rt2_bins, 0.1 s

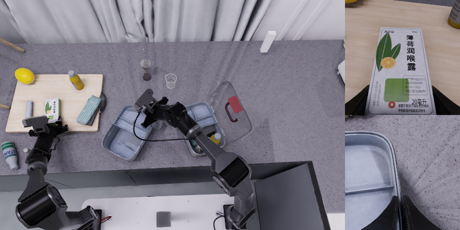R 396 56 92, 37 49 -79, 80 -61 -1, 3. L 392 448 37, 84 11 -53, 13 -99 0, 54. Camera -1 0 1013, 38 -5 -92, -4 -100 4

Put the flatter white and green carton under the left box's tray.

0 128 128 128 128 128 128 255 124 121 143 135 126 134 221
